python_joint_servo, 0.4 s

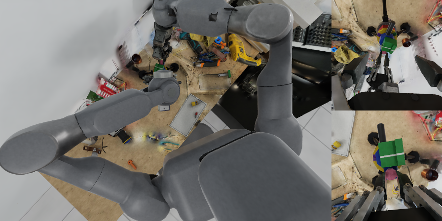R joints 50 75 -101 68 44 17 -70, 513 -27 222, -21 16 -97, 61 80 0, 21. L joints -61 -61 80 -124 11 -14 65, 415 23 319, 43 -10 -90, 30 95 3, 87. Camera 172 95 1094, 11 -5 -99, -39 -92 0
right.servo_j([0.870, 1.315, -1.769, 1.186, 0.769, 0.302, -1.215])
right.gripper.move(0.021)
left.servo_j([-1.069, -1.057, 1.402, -2.169, 0.191, -0.239, 1.142])
left.gripper.move(0.087)

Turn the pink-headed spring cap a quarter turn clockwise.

right.servo_j([0.876, 1.295, -1.775, 1.218, 0.796, 0.203, -1.180])
right.gripper.move(0.001)
left.gripper.move(0.088)
